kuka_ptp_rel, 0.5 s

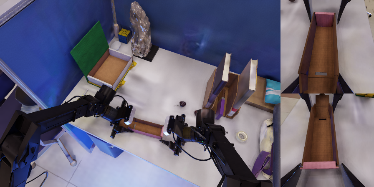R joints 6 127 86 -33 -51 -74, 426 -112 18, 4 80 -60, 100 -5 1, 68. L joints -15 133 94 -26 49 62, 430 22 10, -1 -82 -58, -100 1 0, 49. Camera 166 -77 747, 50 13 -86, 24 -97 0

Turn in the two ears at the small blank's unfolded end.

R: PTP_REL {A1 0.06, A2 0.05, A3 -0.04, A4 -0.14, A5 0.14, A6 -0.45}
R: GRIP(68.0)
L: PTP_REL {A1 -0.16, A2 0.14, A3 -0.02, A4 -0.11, A5 0.14, A6 0.00}
L: GRIP(39.1)
